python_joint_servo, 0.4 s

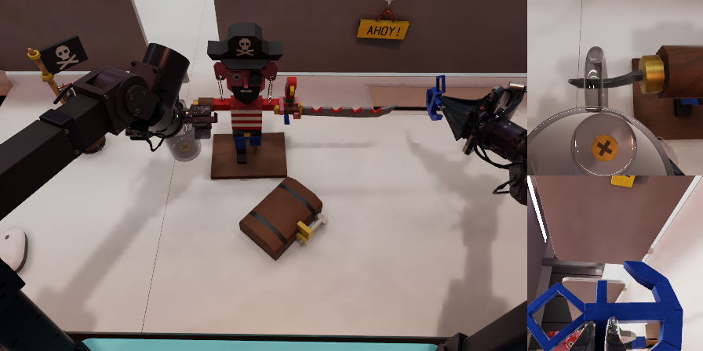R joints -25 96 57 33 -60 74, 457 -347 212, 80 59 -10, 0 -18 -98, 7. L joints -24 99 92 -50 -15 -22, 418 164 177, 53 2 -85, 4 -100 0, 74. Camera -21 -14 690, 54 2 -84, 2 -100 -1
right.servo_j([-0.443, 1.683, 0.987, 0.570, -1.054, 1.294])
right.gripper.move(0.007)
left.servo_j([-0.419, 1.730, 1.605, -0.880, -0.258, -0.377])
left.gripper.move(0.074)

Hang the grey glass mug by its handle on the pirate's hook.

right.gripper.move(0.000)
left.servo_j([-0.428, 1.708, 1.485, -0.752, -0.279, -0.382])
left.gripper.move(0.033)
